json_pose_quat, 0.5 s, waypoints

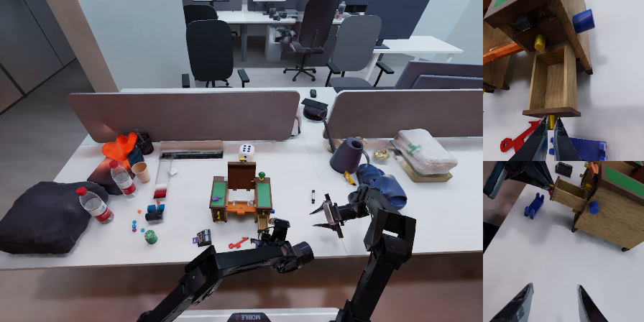R 348 -278 104, 5 86 -51, 93 14 33, 40. L 298 -75 77, 79 24 -57, -3 -91 -42, 9. Camera -57 29 865, 69 -2 -72, -2 -100 1
{"right": {"position": [0.348, -0.278, 0.104], "rotation": [0.264, -0.502, -0.709, -0.419], "gripper": 0.040}, "left": {"position": [0.298, -0.075, 0.077], "rotation": [0.188, -0.879, 0.110, -0.423], "gripper": 0.009}}

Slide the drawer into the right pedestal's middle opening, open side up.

{"right": {"rotation": [0.264, -0.503, -0.709, -0.419]}, "left": {"position": [0.316, -0.075, 0.077], "rotation": [0.188, -0.880, 0.110, -0.423], "gripper": 0.000}}
